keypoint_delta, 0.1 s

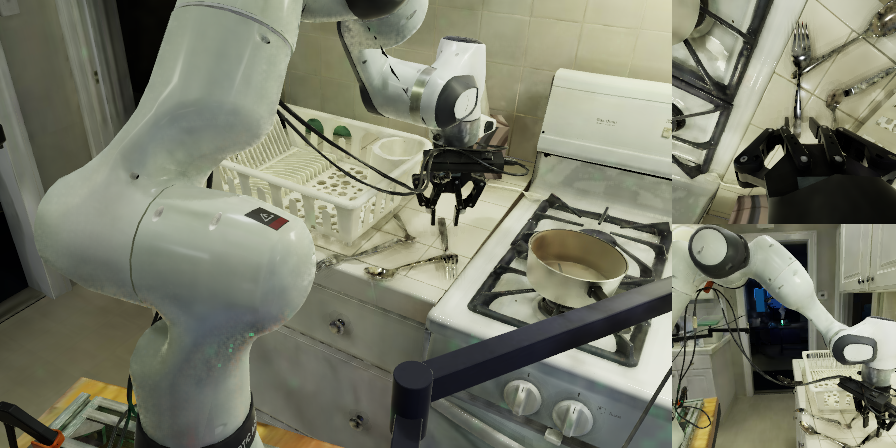R 208 595 997, -1 100 -1, -100 -1 5, 37. Camera 628, 0 52 85, 100 0 0

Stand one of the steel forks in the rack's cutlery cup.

R501512502497499502506500502
